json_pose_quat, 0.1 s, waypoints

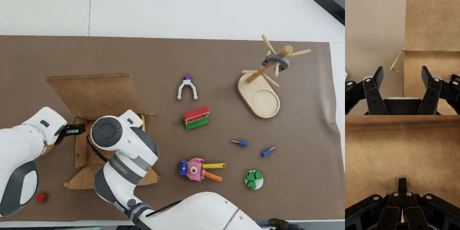R 481 189 16, -1 15 -99, 4 -99 -15, 0. L 515 346 114, 26 2 -96, 8 -100 0, 70. Camera 462 0 751, 15 -2 -99, 1 -100 2
{"right": {"position": [0.481, 0.189, 0.016], "rotation": [0.078, -0.997, -0.020, 0.002], "gripper": 0.000}, "left": {"position": [0.515, 0.346, 0.114], "rotation": [0.007, -0.990, -0.040, -0.133], "gripper": 0.070}}

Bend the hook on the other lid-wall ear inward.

{"right": {"position": [0.484, 0.190, -0.002], "rotation": [0.069, -0.997, -0.021, 0.001]}, "left": {"position": [0.528, 0.344, 0.087], "rotation": [0.009, -0.991, -0.040, -0.130], "gripper": 0.069}}
